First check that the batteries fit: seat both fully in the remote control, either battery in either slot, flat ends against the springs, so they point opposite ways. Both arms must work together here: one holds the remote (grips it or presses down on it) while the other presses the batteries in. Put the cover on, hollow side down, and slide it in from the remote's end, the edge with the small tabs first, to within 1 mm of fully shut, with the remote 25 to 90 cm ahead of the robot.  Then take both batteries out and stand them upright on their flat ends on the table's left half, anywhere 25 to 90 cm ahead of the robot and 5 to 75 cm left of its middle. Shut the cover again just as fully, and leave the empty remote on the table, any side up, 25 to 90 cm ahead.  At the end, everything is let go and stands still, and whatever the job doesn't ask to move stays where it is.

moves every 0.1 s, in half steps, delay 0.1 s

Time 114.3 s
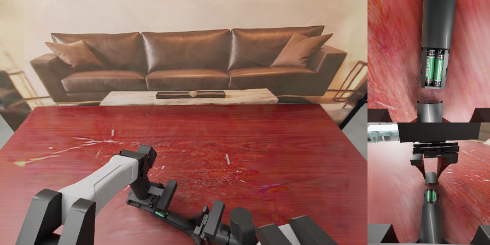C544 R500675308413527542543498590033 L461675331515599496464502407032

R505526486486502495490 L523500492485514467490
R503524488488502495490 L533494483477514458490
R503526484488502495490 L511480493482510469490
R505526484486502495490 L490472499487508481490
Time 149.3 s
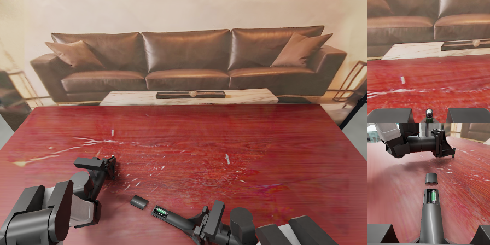C544 R500675308413527542543498590033 L424671374516497599599500484008

R505526484486502495490 L506504502
R505528484486502495490 L506504502
R505528484486502495490 L506502502
R505526484486502495490 L506504502
R505526484486502495490 L506504502
R505528484486502495490 L504504502
R505526484486502495490 L504502502
R505528484486502495490 L506504502
R505528484486502495490 L504504502
R505528484486502495490 L504504502
R505528484486502495490 L504502502
R505526484486502495490 L504502502
R505528484486502495490 L500506500498500500493
R505528484486502495490 L494508500498496498493
R505528484486502495490 L494510500
R505528484486502495490 L494512498
R505528484486502495490 L498510498498498500493
R505528484486502495490 L500506498498500500493
R505528484486502495490 L500506498498500500514
R505528484486502495490 L500506500498500500513
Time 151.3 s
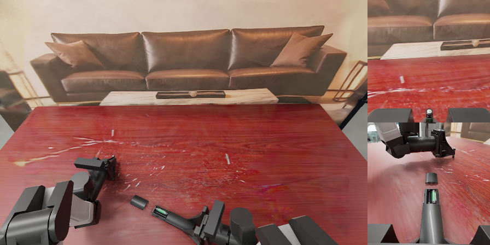C544 R500675308413527542543498590033 L424671374516497599599499484008

R505528484486502495490 L500506500498500500527
R505526484486502495490 L500506500498500500511
R505528484486502495490 L500506500498500500507
R505528484486502495490 L500506500
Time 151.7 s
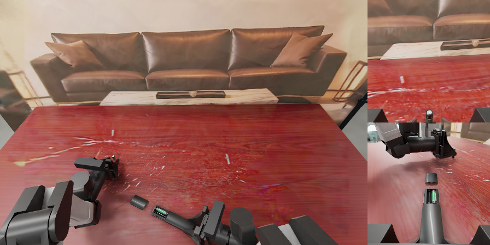C544 R500675308413527542543498590033 L424671374516497599599499484035

R505528484486502495490 L500506500
R505528484486502495490 L500504500
R505526484486502495490 L500506500
R505526484486502495490 L500504500
R505526484486502495490 L500504500
R505526484486502495490 L500506500
R505528484486502495490 L500506500
R505528484486502495490 L500504500
R505528484486502495490 L500504500
R505528484486502495490 L500504500
R505528484486502495490 L500504500
R505528484486502495490 L500476498
R505526484486502495490 L500450498500500498500
R505526484486502495490 L500434496
R505528484486502495490 L498414496
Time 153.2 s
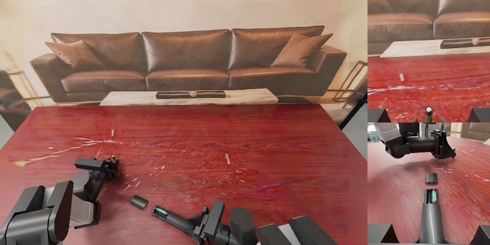C544 R500675308413527542543498590033 L424672373516500599599498484033

R505528484486502495490 L498400498506500500500
R505526484486502495490 L498404498506500502500
R505528484486502495490 L507422487498506504500
R505528484486502495490 L518438475492512505500
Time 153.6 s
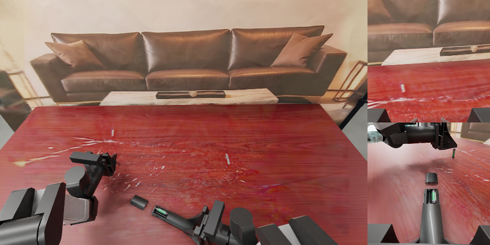C544 R500675308413527542543498590033 L424661373517498599599499483033

R505528484486502495490 L526442474485524511500
R505528484486502495490 L528438480484532519500
R505528484486502495490 L530448478480538523492
R505526484486502495490 L532456474478542526492
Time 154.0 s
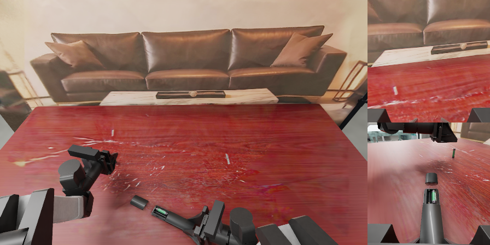C544 R500675308413527542543498590033 L428656370528507596596501471028

R505526484486502495490 L547462470476546528490
R505528484486502495490 L557466462476548528495
R505528484486502495490 L560468457478548530500
R505528484486502495490 L558470452477548532500
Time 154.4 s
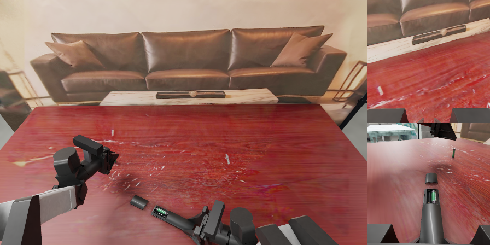C544 R500675308413527542543498590033 L433654367543522588589506455017

R505526484486502495490 L560472451479548532500
R505528484486502495490 L562470449481550535500
R505528484486502495490 L559470444483548537500
R505528484486502495490 L553470444485544539500
